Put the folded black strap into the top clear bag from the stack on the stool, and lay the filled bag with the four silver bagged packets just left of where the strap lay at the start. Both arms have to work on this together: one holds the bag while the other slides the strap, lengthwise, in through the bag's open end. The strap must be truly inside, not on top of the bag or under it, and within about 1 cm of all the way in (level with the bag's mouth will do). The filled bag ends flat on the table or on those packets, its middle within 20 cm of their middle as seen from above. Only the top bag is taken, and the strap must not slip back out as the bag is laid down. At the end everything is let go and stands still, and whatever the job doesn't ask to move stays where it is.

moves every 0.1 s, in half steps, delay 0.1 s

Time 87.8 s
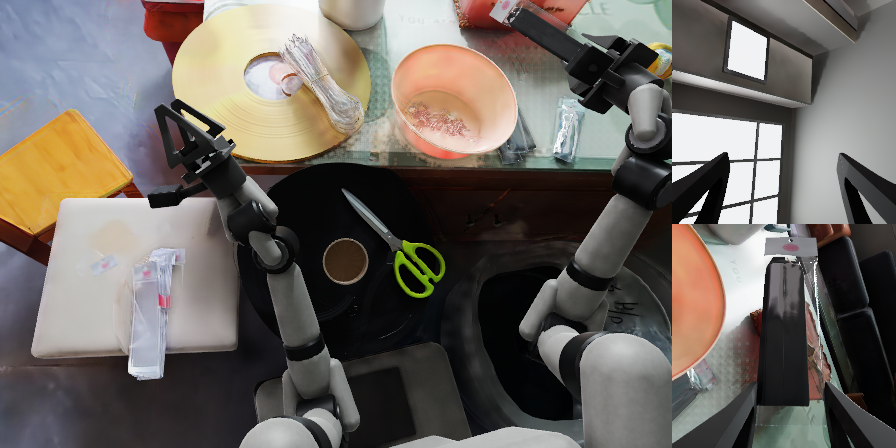C567 R613626378471535589537418544042e613674271 L459630342439447559497427432068e519688238

R532518514483524527490
R532522514483524527490
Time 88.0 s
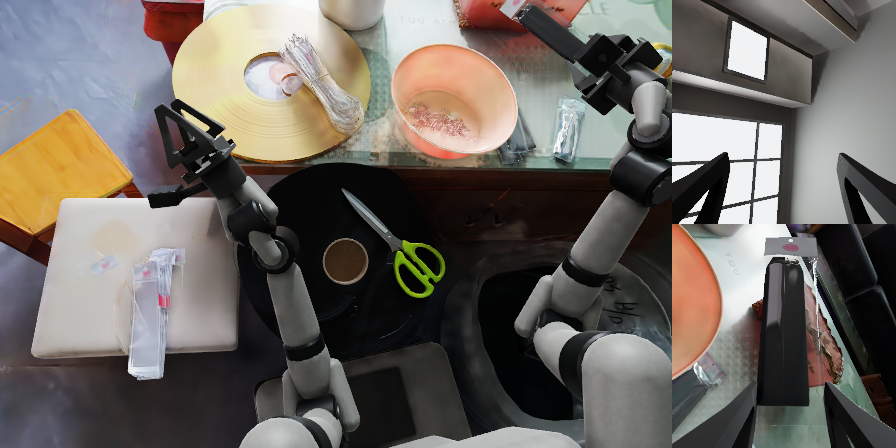C567 R616627379475537589548425545042e611674273 L459630342439447559497427432068e519688238

R530526513483524527490
R528526513483524527490
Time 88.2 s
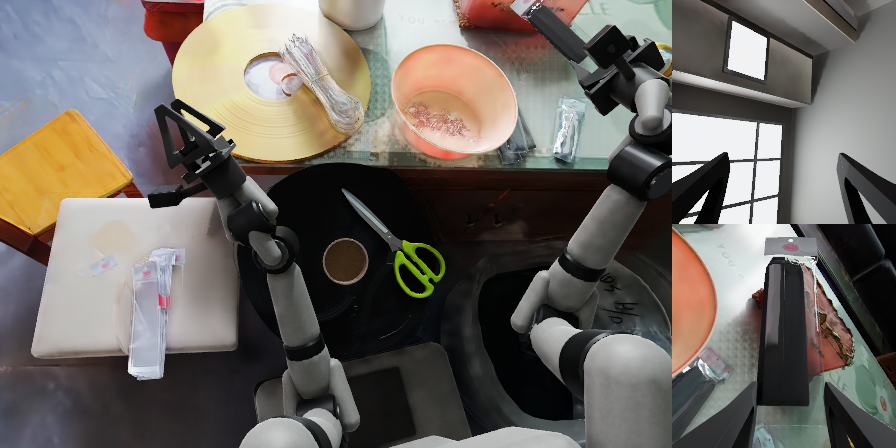C567 R620629380479540589559433544042e609673274 L459630342439447559497427432068e519688238

R527528515483524527490
R527528515483524527490e500482518
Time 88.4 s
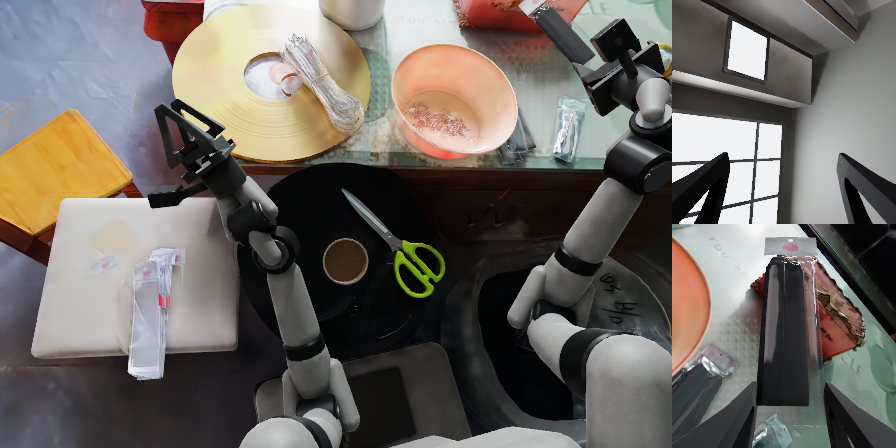C567 R623632382483544588569442542042e608671276 L459630342439447559497427432068e519688238

R524532514483526527490e502482517
R525536514484528523490
